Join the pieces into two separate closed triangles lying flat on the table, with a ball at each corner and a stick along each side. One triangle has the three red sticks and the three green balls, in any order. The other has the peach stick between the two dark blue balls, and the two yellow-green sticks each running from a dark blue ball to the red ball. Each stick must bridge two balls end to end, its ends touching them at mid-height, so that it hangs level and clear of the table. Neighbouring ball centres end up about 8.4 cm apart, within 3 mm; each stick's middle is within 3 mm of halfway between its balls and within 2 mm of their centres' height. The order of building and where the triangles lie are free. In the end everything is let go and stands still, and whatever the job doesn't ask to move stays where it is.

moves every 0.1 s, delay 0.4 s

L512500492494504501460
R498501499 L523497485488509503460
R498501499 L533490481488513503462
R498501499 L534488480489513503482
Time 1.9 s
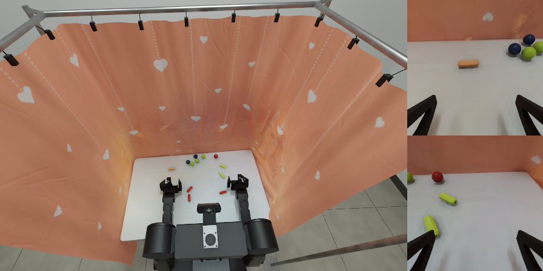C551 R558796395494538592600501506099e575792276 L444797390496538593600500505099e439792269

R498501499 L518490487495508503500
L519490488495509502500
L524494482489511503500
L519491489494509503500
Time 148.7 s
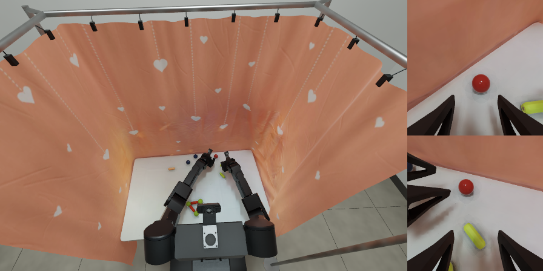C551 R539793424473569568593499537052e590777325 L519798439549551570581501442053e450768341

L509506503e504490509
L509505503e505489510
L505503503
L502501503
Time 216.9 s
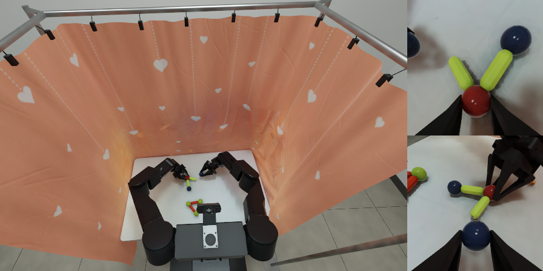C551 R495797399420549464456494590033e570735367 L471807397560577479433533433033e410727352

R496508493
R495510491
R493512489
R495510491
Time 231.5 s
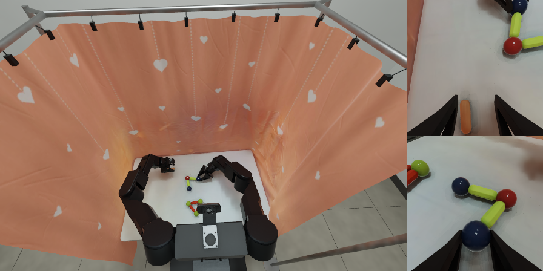C551 R490805393423548458450496586033e560736367 L445796412564575514509511401045e398730342

L493509505496489500500
L494511503496490501500
L498508504497492500500
L503503502499497499500
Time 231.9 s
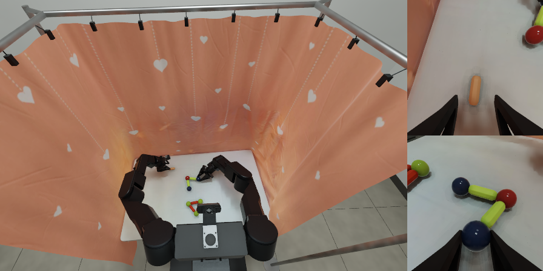C551 R490805393423548458450496586033e560736367 L436797416558579521529504404045e398732340

L504503503
L503504503
L502507502
L503506502
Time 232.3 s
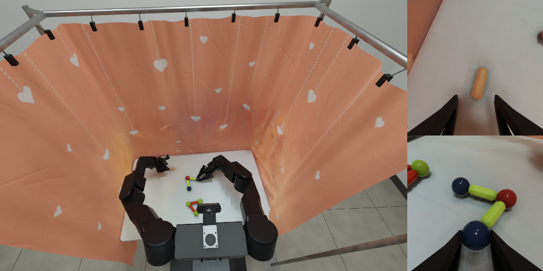C551 R490805393423548458450496586033e560736367 L433801417554581524540501408045e398734339

L501504501
L500503500
hold
L500502500
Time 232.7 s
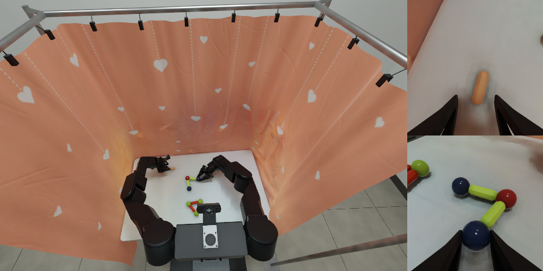C551 R490805393423548458450496586033e560736367 L435803418555580525541501409045e399735340

L500502500
hold
hold
hold
hold
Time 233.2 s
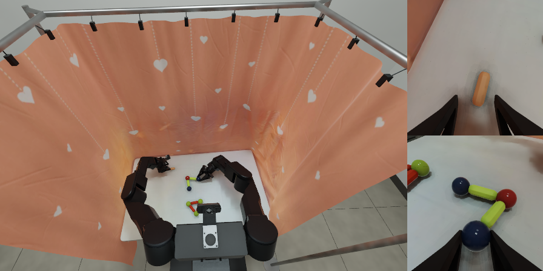C551 R490805394423548458450496586033e560736367 L435804418555580525541500409045e399735340

L502503499
L505506499
L507509497
L510511496
L508512497
L507512497
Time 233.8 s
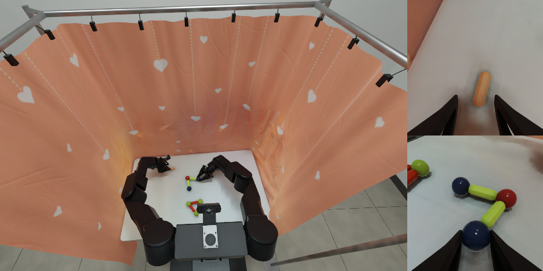C551 R490805394423548458450496586033e560736367 L435804418554580525541501409045e400735341

L505510498
L502510498
L500508498
L500506499
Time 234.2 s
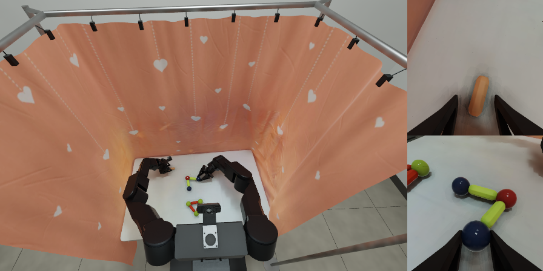C551 R490805394423548458450496586033e560736367 L437808418554580525541501409045e401737341

L500504499
L500503499
L500502499
L500502499
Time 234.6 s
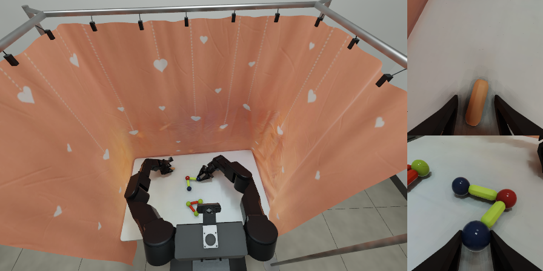C551 R490805394423548458450496586033e560736367 L438811418554580525541501409045e403738342

L501502499
L501502499
L501502499500499500465
L501502499499499500465
L500500500500500500477
L500500500500500500493
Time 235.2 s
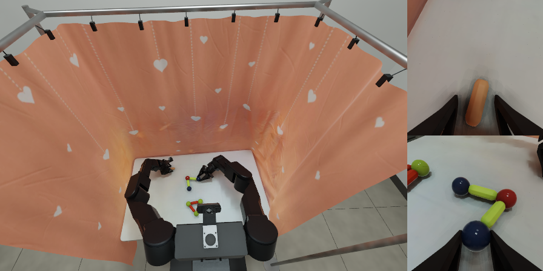C551 R490805394423548458450496586033e560736367 L438811418555580525541501409045e403738342

L499500500500500501494
L500500500500500500494
hold
hold
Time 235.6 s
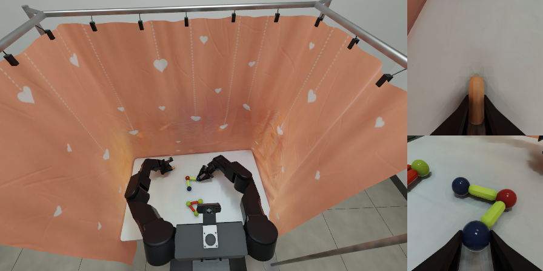C551 R490805394423548458450496586033e560736367 L439811418554580525541500409017e403738342

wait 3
L501483499499499500490
L501467499499497500490
L515459488501494497490
L522458477500491497490
L528476465500495498490
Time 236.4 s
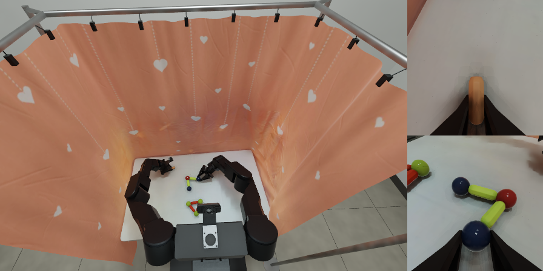C551 R490805394423548458450496586033e560736367 L438811418553581524542499409017e402739341

L535483467501498496490
L533484471501498497490
L517485482502498498490
L516486481502498498490
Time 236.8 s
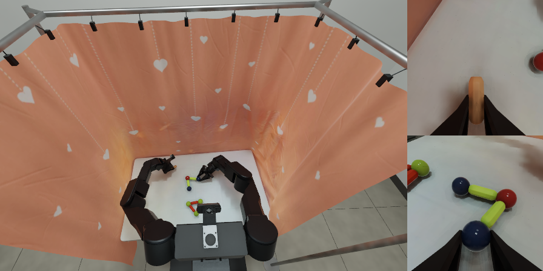C551 R490805394423548458450496586033e560736367 L445801413551582526554493416017e397744332

L517488480501494498490
L526488471500495497490e498518479
L519488478e500513485
L522486482502499497490
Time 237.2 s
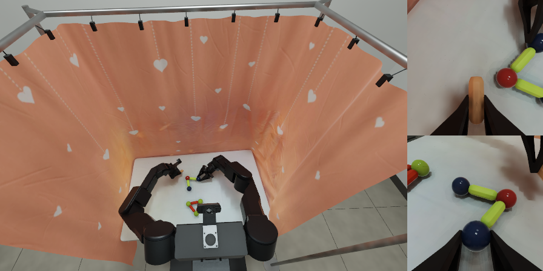C551 R490805394423548458450496586033e560736367 L457800404552581527556490418017e395750325

L524486482501495497490
L533488473500496496490
L528490477501499497490
L523488484502500497490
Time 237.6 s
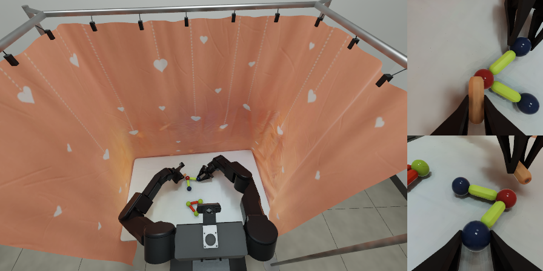C551 R490805394423548458450496586033e560736367 L463799396549582529565488425017e395756318

L517489488502498498490
L518492487501498498490
L518493487
L514492491501500498490
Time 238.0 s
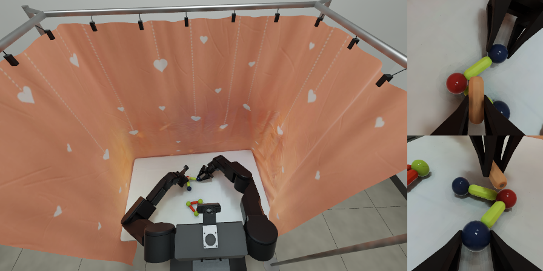C551 R490805394423548458450496586033e560736367 L472798389549582531570485430017e397761314

L509492493
L507496496
L507498498
L507501499
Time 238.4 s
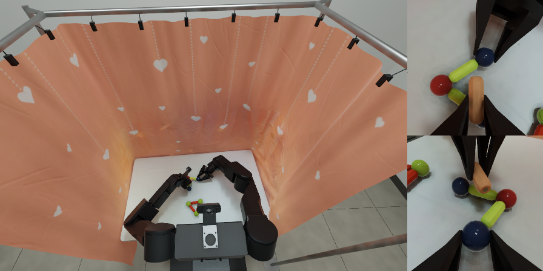C551 R490805394423548458450496586033e560736367 L478798385548581533573484433017e400764313

L507504498
L506504499
L503504499
L500502500
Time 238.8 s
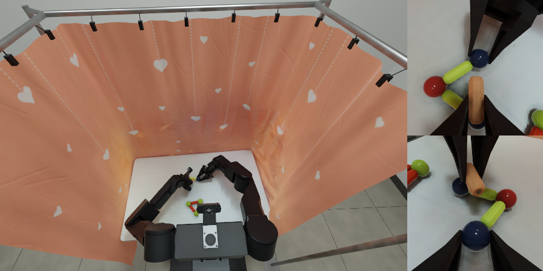C551 R490805394423548458450496586033e560736367 L479798384548581533573484434017e401765313

hold
hold
hold
L499505500
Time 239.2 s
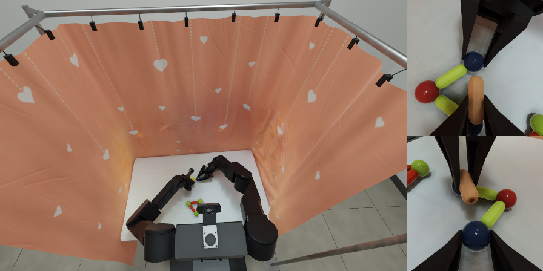C551 R490805394423548458450496586033e560736367 L482799384549581533572484433017e402766313

L499510499
L500514499
L500513499
L501509500
L501508500
L502508499500501500490
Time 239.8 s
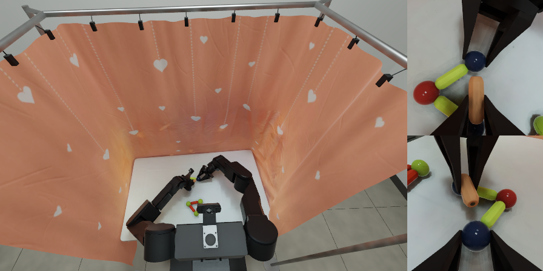C551 R490805394423548458450496586033e560736367 L482801384549580534572484433017e403767313

L502508499
L501506500
L502505501
L501503500
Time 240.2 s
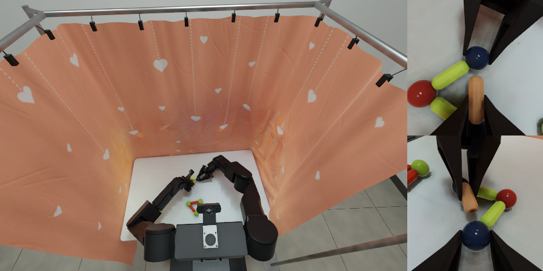C551 R490805394423548458450496586033e560736367 L482805384549581533572484433017e403767312

L501501499
L501500500
hold
hold
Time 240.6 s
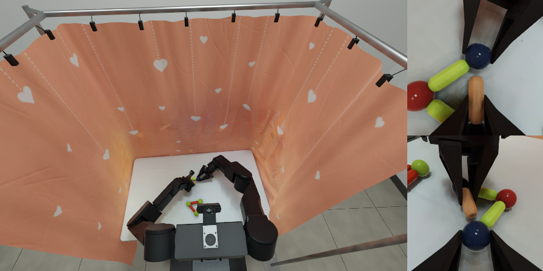C551 R490805394423548458450496586033e560736367 L482807384549581533572484432017e404768312

L501499499
L501498499
L502498500
L503497500
L503497500
L502497500
L501497500
L501497500
L501498501
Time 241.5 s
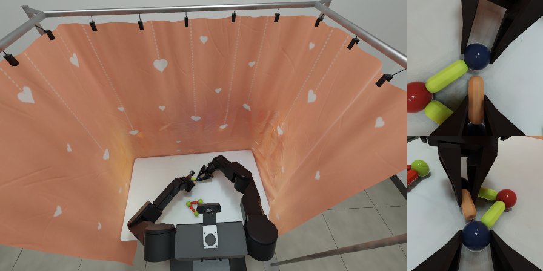C551 R490805394423548458450496586033e560736367 L483807384549581533572484432017e404768312

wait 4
L500498500
L500498500
L500497500
L500497500
L501497501
L501497500
L500497501
L500497501
L500498501
L500498501
L500498501
hold
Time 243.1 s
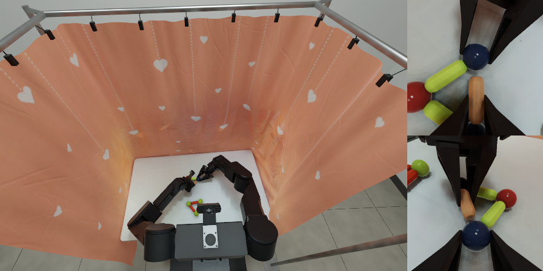C551 R490805394423548458450496586033e560736367 L483807384549581533572484432017e404768313

hold
L499499501
L499498501
L500499502
L502499504
L503500505
L505501505
L505502502
L502504501
L500505500
L500505501
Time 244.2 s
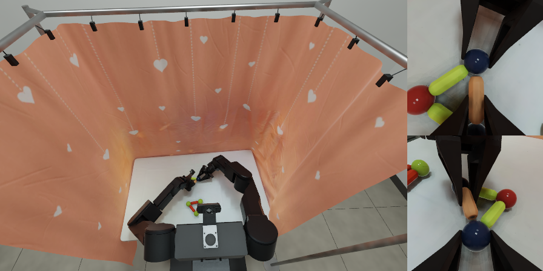C551 R490805394423548458450496586033e560736367 L484805385549580534572485432017e404768314

L500505500
L500505501
L500504500
L500503500
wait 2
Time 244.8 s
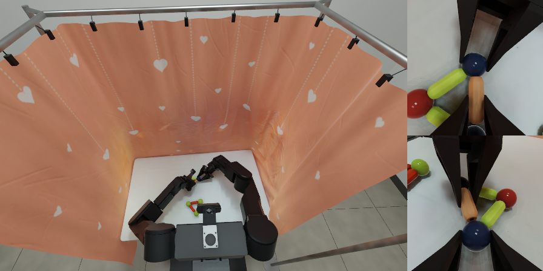C551 R490805394423549458450496586033e560736367 L484805386550580533571484432017e405768314

hold
L500503499
L500505499
L500505499
L500504499
L500503499
L500502499
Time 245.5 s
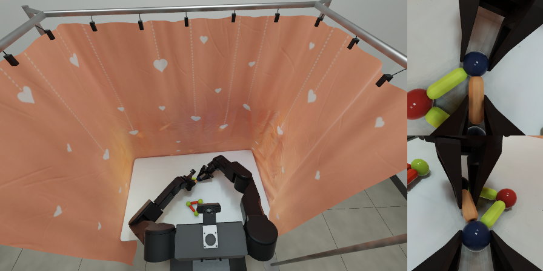C551 R490805394423549458450495586033e560736367 L484806386549581533572484432017e405768314

L500502499
L500502499
L500502499
L499502498
L499501499
L500501499
L500502499
L500502499
L500502499
L500501499
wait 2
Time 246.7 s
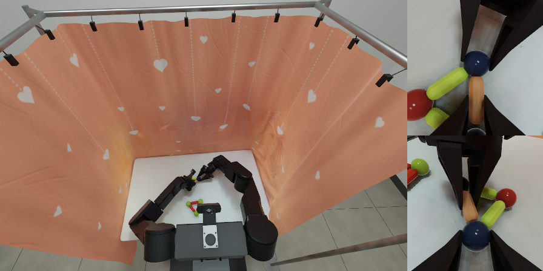C551 R490805394423548458450495586033e560736367 L484807386549581533572484432017e405768314

L500501498
hold
L500501498
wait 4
L500500500500500499514
L500500500500500500512
L499500500500500500510
L500498501
L499499501
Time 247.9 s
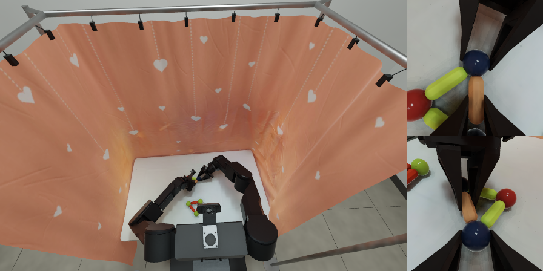C551 R490805394423548458450495586033e561736367 L485807386549580533572484432017e405768314

L500498501
L492490496
L484482491502498500500
L482478486505492500525
L478481485508486502525
L487484479509486501515
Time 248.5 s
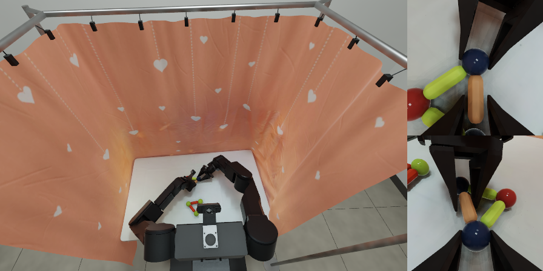C551 R490805394423548458450495586033e561736367 L485807385549581533572484432027e405768313

L492483477509487500500
L491484478509488500500
L493486482508489500500
L495489485506491500500
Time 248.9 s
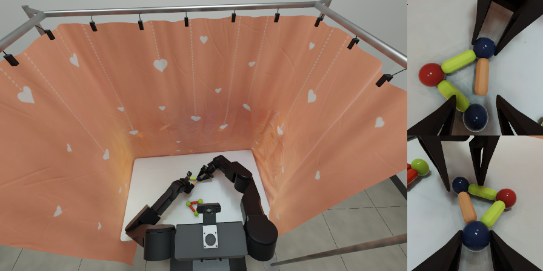C551 R490805394423548458450495586033e561736367 L478803381541580544582489443050e402769305

L497494489506492499500
L498498492506492499500
L501502491504493499500
L505501497502496499500
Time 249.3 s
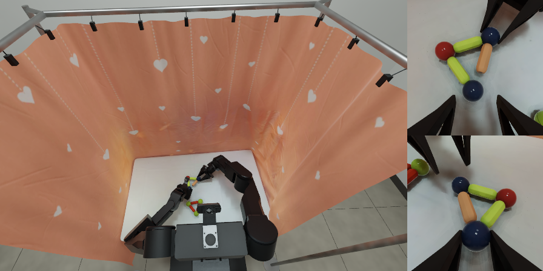C551 R490805394423548458450495586033e561736367 L474800373529575559591497458051e403774295

L506501500
L505502504
L503503505
L502503504
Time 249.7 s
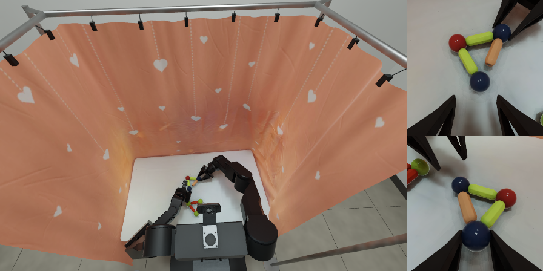C551 R490805394423548458450495586033e561736367 L472801371521572567595501469051e404776289

L502502503
L502500503
L501500503
L501499503
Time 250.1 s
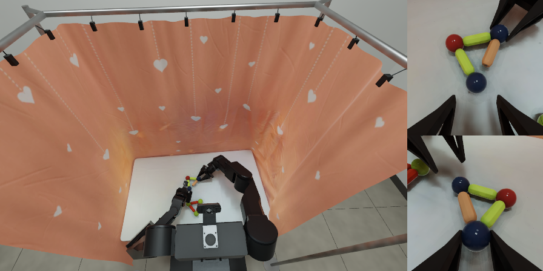C551 R490805394423548458450495586033e561736367 L473801371521571567595500469051e406777288

L501499503
L501499503
L501499502
L500498502
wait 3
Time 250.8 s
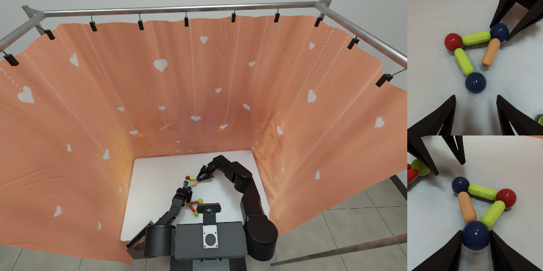C551 R490805394423548458450495586033e561736367 L473802371521571567595500469051e406777289

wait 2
L501504502
R500501500 L502507505
R500502500 L503511507
R500502500 L503512507
R500503500 L503514506
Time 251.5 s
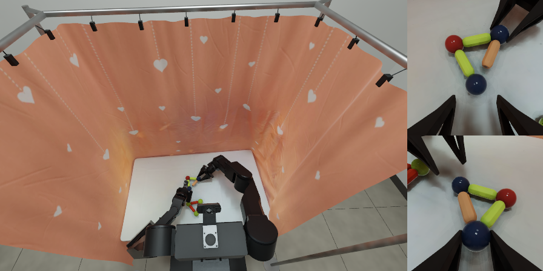C551 R490805394423548458450495586033e561736367 L473801372521571567595500469051e406777289

R500504500 L502513506
R500505499 L501509504
R500505499 L501506503
R500505499 L502506503
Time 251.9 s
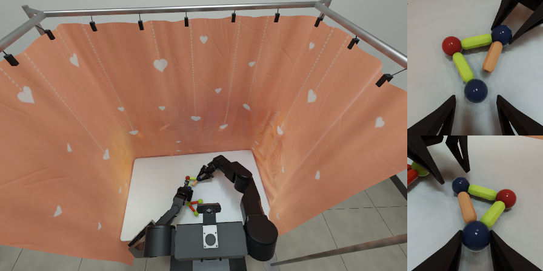C551 R490805394423548458450495586033e561736367 L474804374521570568595501469051e408778290

R500505499 L502506503
R500505499 L502505502
R500505499 L501504502
R500504499 L501502501
